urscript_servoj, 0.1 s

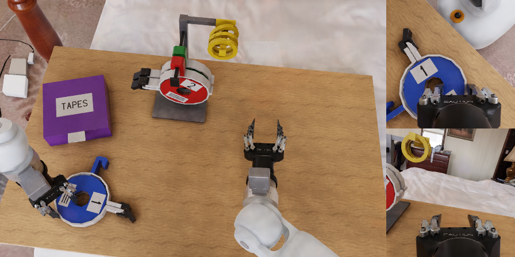R joints -27 50 -34 107 54 -14 58, 620 -140 206, 97 -1 -25, 4 -98 18, 59. L joints -54 -17 107 -105 -10 -14 67, 335 320 115, -16 -20 -97, -78 62 0, 48. Camera 151 -32 1072, 44 7 -90, 17 -99 0
servoj([-0.4644, 0.8665, -0.5918, 1.8744, 0.9362, -0.2423, 1.0075]) # right
rq_move(107) # right
servoj([-0.9404, -0.3029, 1.8606, -1.8249, -0.1787, -0.2510, 1.1668]) # left
rq_move(134) # left

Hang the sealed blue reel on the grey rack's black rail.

servoj([-0.4650, 0.8655, -0.5913, 1.8752, 0.9341, -0.2394, 1.0058]) # right
rq_move(104) # right
servoj([-0.9828, -0.2825, 1.8461, -1.8448, -0.1971, -0.2429, 1.2209]) # left
rq_move(243) # left
